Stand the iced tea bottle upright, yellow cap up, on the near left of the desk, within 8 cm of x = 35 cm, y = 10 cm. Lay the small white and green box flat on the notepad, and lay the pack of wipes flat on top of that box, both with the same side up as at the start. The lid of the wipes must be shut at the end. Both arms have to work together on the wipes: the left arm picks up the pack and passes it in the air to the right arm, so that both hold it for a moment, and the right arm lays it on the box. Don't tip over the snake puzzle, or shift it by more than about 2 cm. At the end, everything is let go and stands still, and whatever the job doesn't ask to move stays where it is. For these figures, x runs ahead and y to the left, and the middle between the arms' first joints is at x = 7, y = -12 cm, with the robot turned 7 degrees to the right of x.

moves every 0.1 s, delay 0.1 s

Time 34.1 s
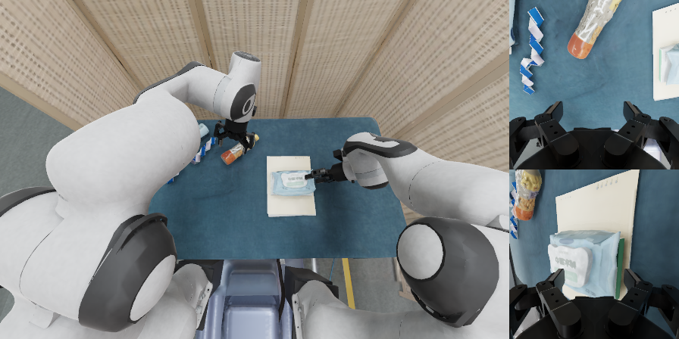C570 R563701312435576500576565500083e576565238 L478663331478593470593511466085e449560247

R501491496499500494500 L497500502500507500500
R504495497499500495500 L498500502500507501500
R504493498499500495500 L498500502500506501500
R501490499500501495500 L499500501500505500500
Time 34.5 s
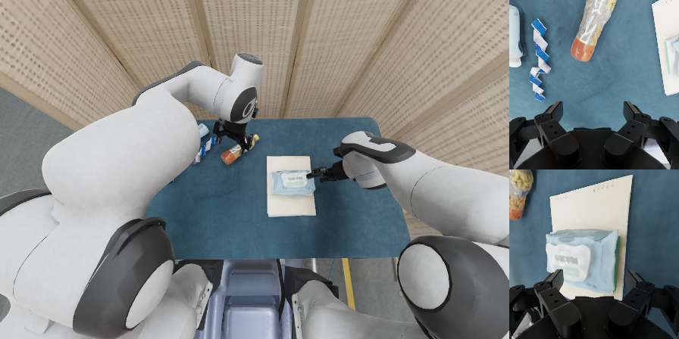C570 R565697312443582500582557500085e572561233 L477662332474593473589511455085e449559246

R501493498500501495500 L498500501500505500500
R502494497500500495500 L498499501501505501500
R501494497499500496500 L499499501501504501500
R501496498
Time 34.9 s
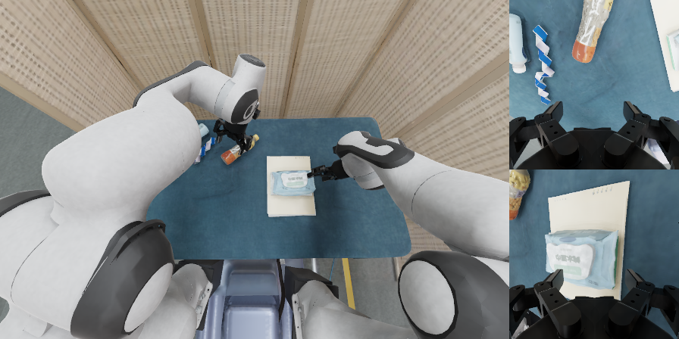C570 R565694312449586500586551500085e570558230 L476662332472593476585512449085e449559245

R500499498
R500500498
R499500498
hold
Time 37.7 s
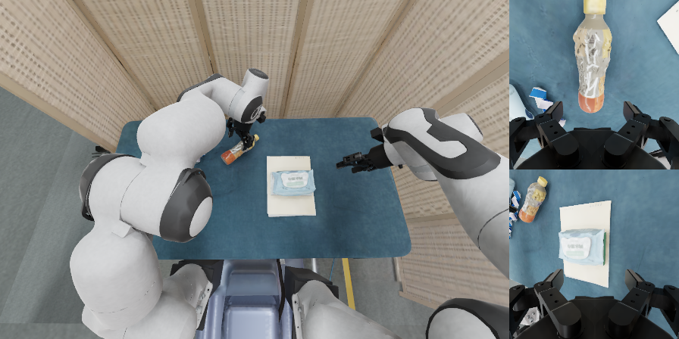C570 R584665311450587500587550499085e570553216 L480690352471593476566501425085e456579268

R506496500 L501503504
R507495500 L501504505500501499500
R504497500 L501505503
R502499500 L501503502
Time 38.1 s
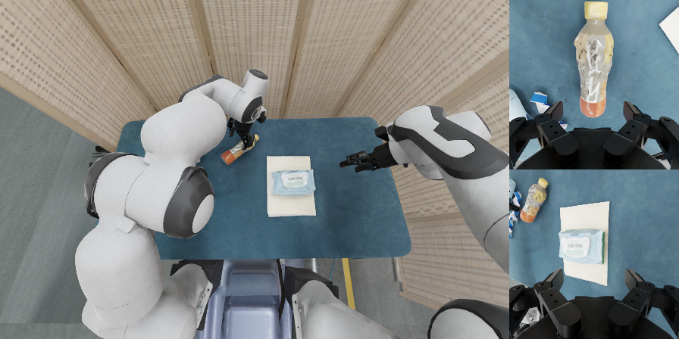C570 R586663311450587500587550499085e570553216 L481692354472593476565500424085e456580269

hold
L500498501
hold
hold
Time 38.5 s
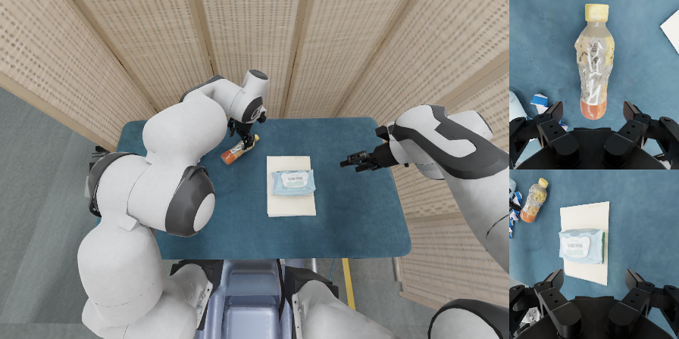C570 R586663311450587500587550499085e570553216 L481692354472593476565500424085e456581269

hold
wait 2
L500512498
L500524497
L500532497
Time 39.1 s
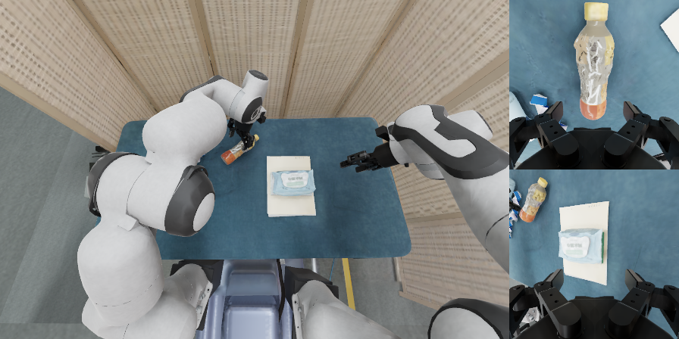C570 R587663311450587500587550499085e570553216 L480694353472593476565500424085e456581270

L500528499
L499518501
L500514501
L500513500
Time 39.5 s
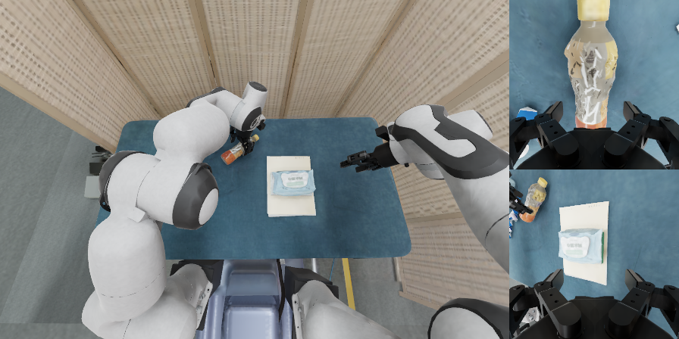C570 R587663311450587500587550499085e570553216 L480705353472593476565500424085e457585272

L500512500
L499509501
L499508501
L500508501
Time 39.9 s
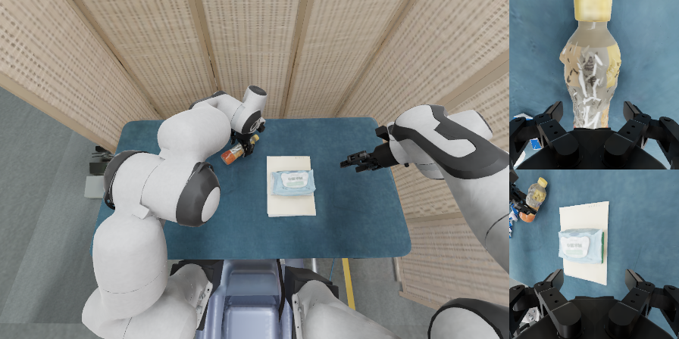C570 R587663311450587500587550499085e570553216 L480709352472593476565500424085e457587274

L500508501
L500507501500501501460
L500506501500501501460
L501504501500500500460
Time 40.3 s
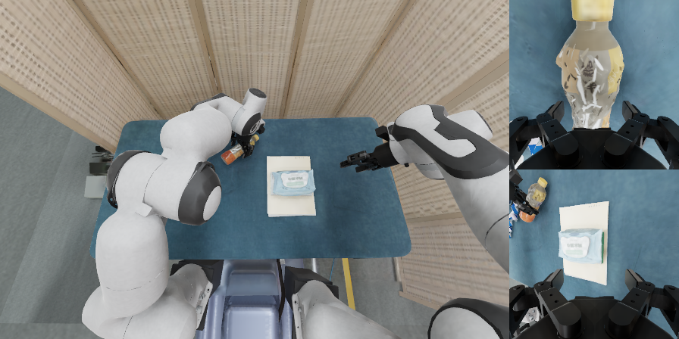C570 R587663311450587500587550499085e570553216 L480712352472593476564500424073e457588274

L500501501500499500460
L500500502500499500460
L500501501500500500460
L501501500500500500460
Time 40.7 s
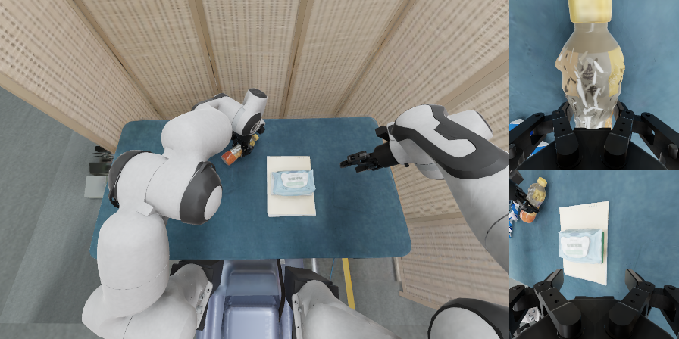C570 R587663311450587500587550499085e570553216 L480712352472593476565500424055e458589275

L500501500500500500460
L500501500500500500460
hold
hold
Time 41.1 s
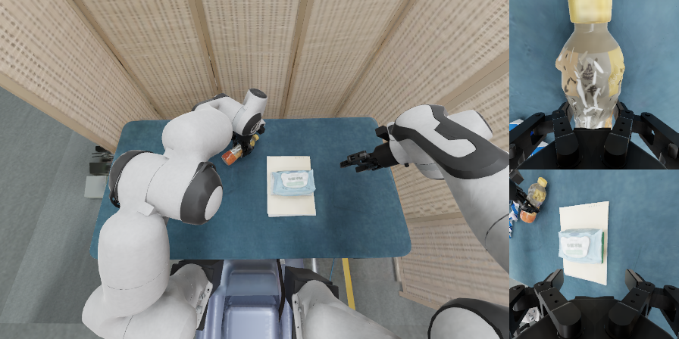C570 R587663311450587500587550499085e570553216 L480712352472593476565500424055e457587273

hold
L497488494
L495475488501501499490
L493464483503503493490
L493463483505504487490
L490470480505505484490
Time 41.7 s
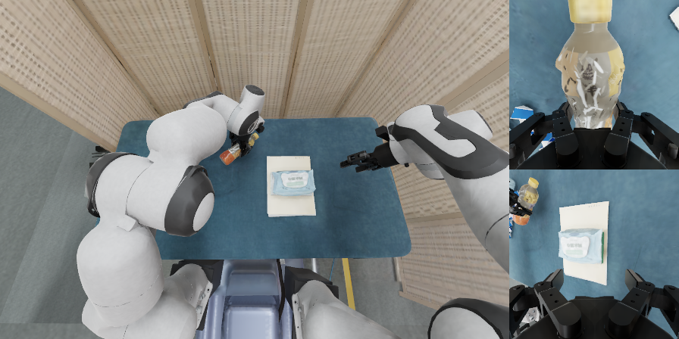C570 R587663311450587500587550499085e570553216 L479700348479596480562497421055e453577266

L489474479505506484490
L492475475506506483490
L491477472506506483490
L488482469506506482490
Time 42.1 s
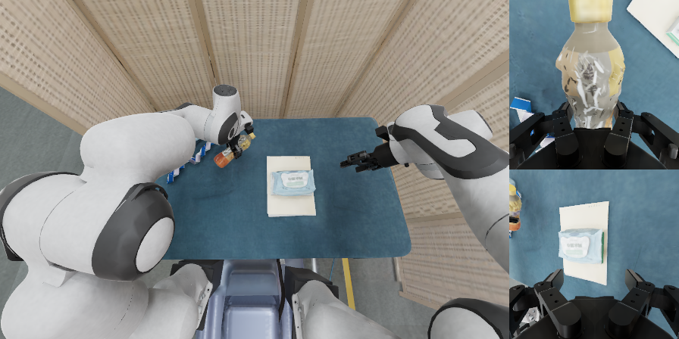C570 R587663311450587500587550499085e570553216 L475690339502599489553490416055e444562252

L488486469506506482490
L488491468507506482490
L489494468507507483490
L489497468506507483490
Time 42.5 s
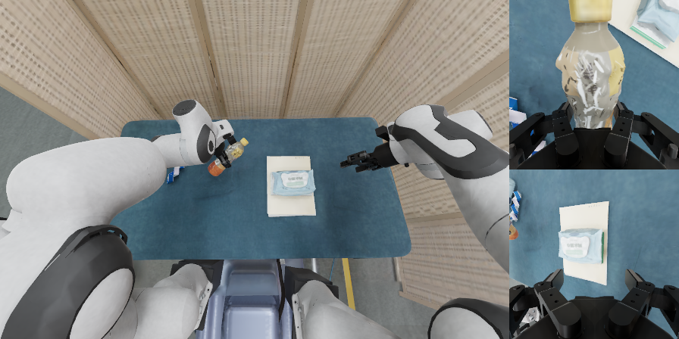C570 R587663311450587500587550499085e570553216 L470686328524597496543486411055e439555238

L490498469506506482490
L489497469507506482490
L488497468507507482490
L488497468506507482490
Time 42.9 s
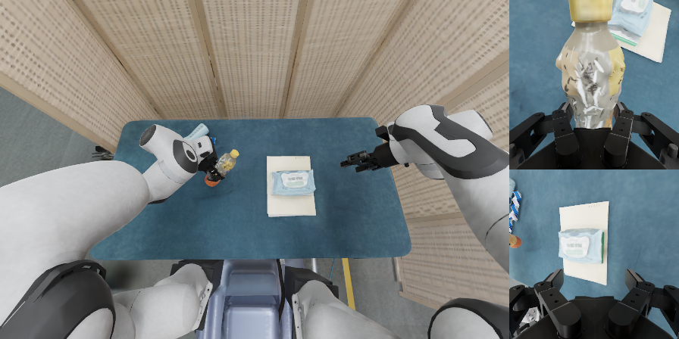C570 R587663311450587500587550499085e570553216 L465686315547588502531485406055e438551228

L488497470506506482490
L488498469506506482490
L488497468507507483490
L487497468507507483490
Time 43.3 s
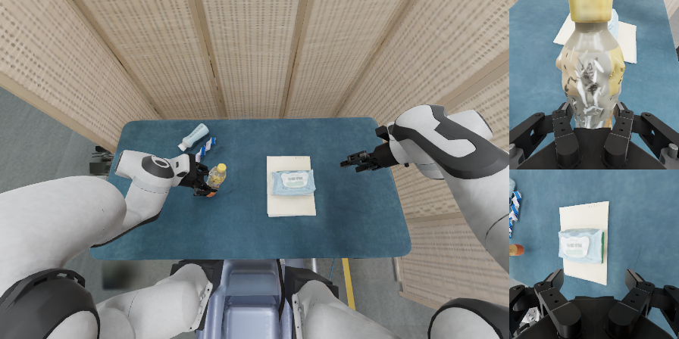C570 R587663311450587500587550499085e570553216 L459685301571571504517489402055e434551224

L487497467506506483490
L487498467505506483490
L486500467505507484490
L486501468505507484490
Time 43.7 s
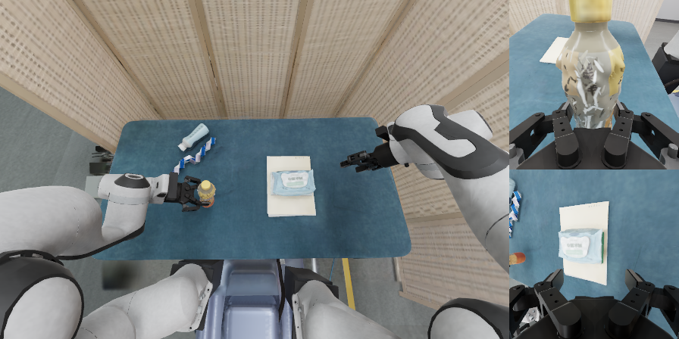C570 R587663311450587500587550499085e570553216 L454684289584554503507494400055e429551226

L486502468505506485490
L491502482503503491490
L493505485501502496490
L496506485
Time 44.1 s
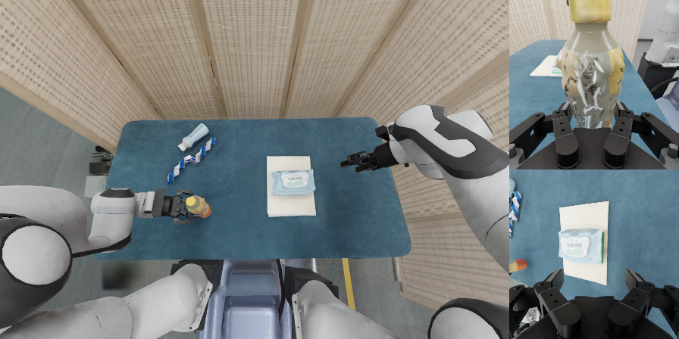C570 R587663311450587500587550499085e570553216 L449686279592539501501499400055e421554233

L494509480500501498490
L495505488
L498505493
L500506496
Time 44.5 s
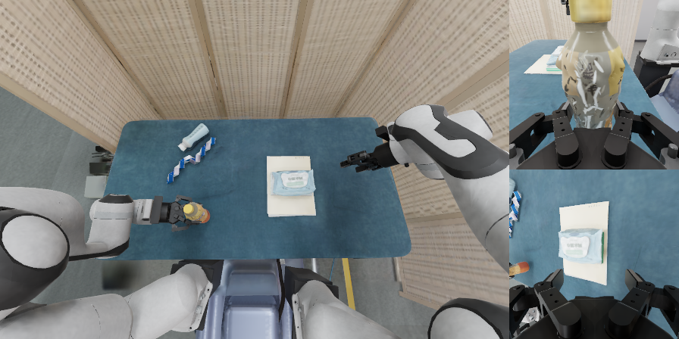C570 R587663311450587500587550499085e570553216 L447689273593538501501500400055e418556236

L499509494
L498508495
L498505497
L499504496
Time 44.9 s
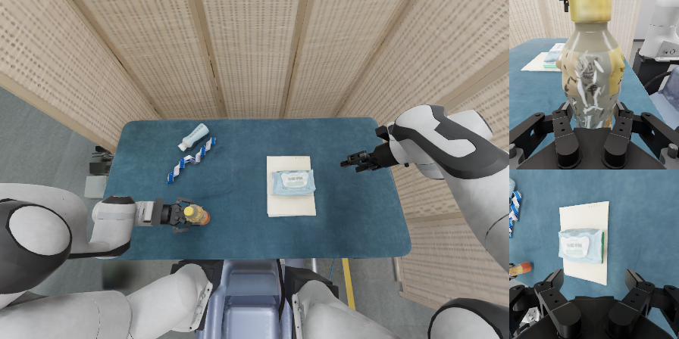C570 R587663311450587500587550499085e570553216 L447693272593538500501499400055e417557238

L500505496
L499505496
L500503497
hold
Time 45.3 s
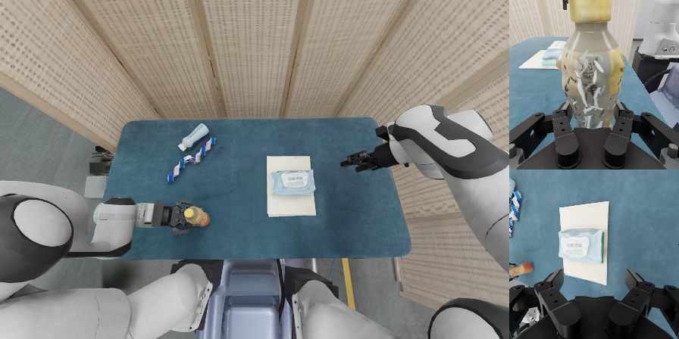C570 R587663311450587500587550499085e570553216 L446695271593538500500499400055e416558240

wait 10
L500501500
L500503500
L500503500500501500530
L499502500501500500530
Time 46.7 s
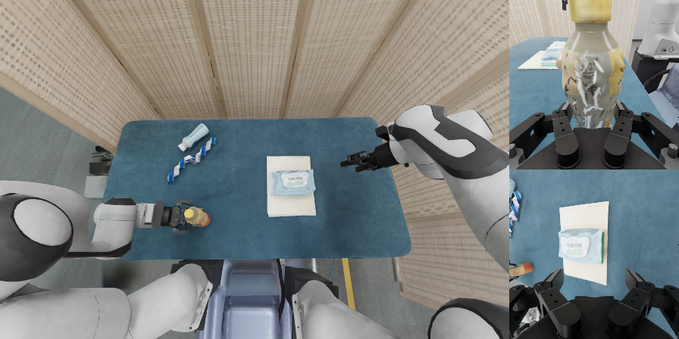C570 R587663311450587500587550499085e570553216 L446695270593537500500499400055e415558240

L499501501501500500530
L499501501500500500523
L497499500500500500514
L493498501500500500506
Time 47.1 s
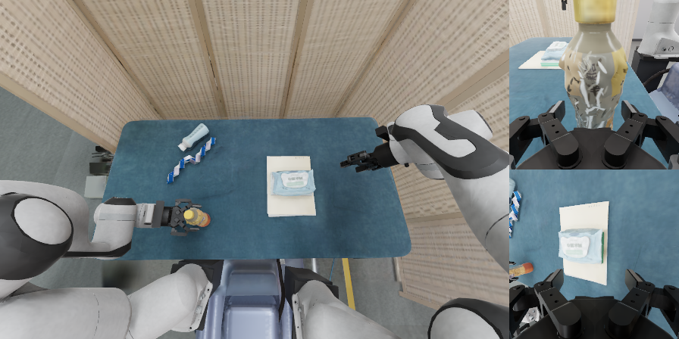C570 R587663311450587500587550499085e570553216 L446695270593537500500500400085e415558240

L481492501
L472487501
L470480500
L474478499
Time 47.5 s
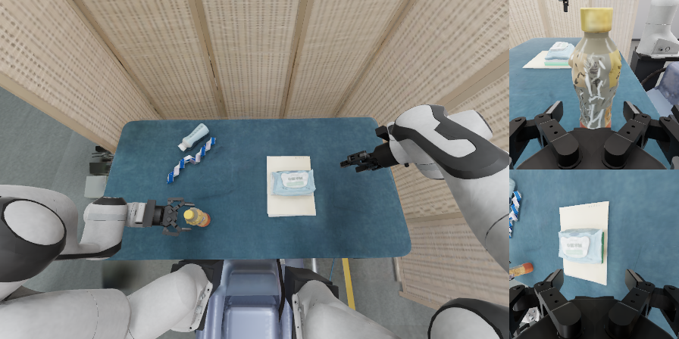C570 R587663311450587500587550499085e570553216 L438692271593537500500500400085e414558238

L482474499
L485470500
L492480500
L497494499
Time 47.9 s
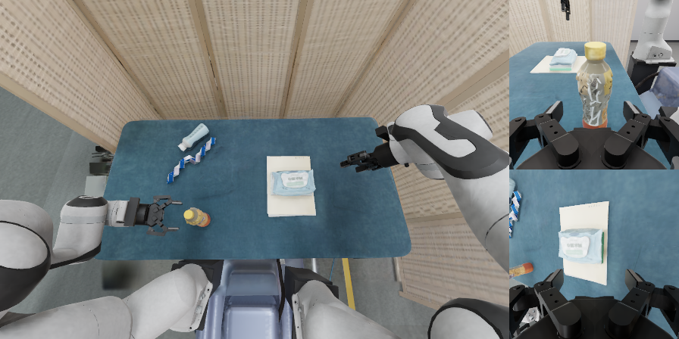C570 R587663311450587500587550499085e570553216 L431681271593537500500500400085e416554230

L501503499
L501503500
hold
hold
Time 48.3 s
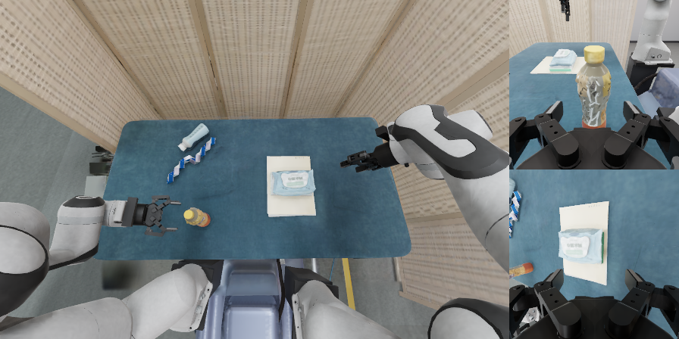C570 R587663311450587500587550499085e570553216 L431681270593537500500500400085e416554229

hold
hold
hold
hold
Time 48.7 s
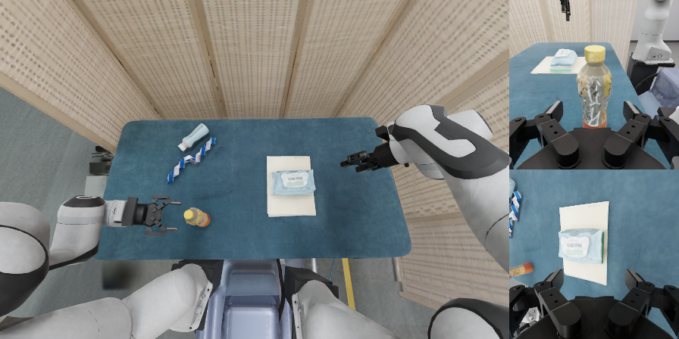C570 R587663311450587500587550499085e570553216 L431681270593537500500500400085e416554229

hold
hold
hold
hold
